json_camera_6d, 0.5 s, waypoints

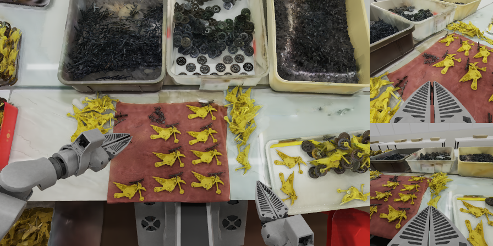R 218 186 713, -21 -62 76, 97 -20 11, 0. L -189 50 799, 51 -24 83, 67 71 -21, 4. Camera 830, 0 -30 -95
{"right": {"position": [0.218, 0.186, 0.713], "rotation": [-0.078, -0.761, -0.644, 0.974, -0.197, 0.114], "gripper": 0.000}, "left": {"position": [-0.189, 0.050, 0.799], "rotation": [0.534, -0.666, -0.521, 0.674, 0.707, -0.213], "gripper": 0.004}}

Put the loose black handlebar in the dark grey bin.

{"right": {"position": [0.063, 0.214, 0.707], "rotation": [-0.334, -0.548, -0.767, 0.595, -0.753, 0.279], "gripper": 0.000}, "left": {"position": [-0.191, 0.024, 0.744], "rotation": [0.531, -0.667, -0.522, 0.674, 0.706, -0.216], "gripper": 0.000}}
